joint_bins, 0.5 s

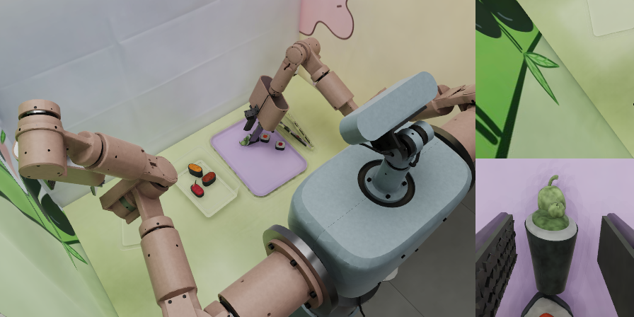R joints -54 89 85 -77 25 102 -62, 534 -163 54, 13 36 -92, 96 -29 1, 40. L joints 0 107 54 96 74 -138 -74, 456 397 379, 27 2 -96, -63 -75 -20, 82. Camera -147 418 1180, 45 -35 -82, -61 -79 0

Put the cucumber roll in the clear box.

124 129 129 133 125 122 129 114 128 128 128 128 128 128 128 254
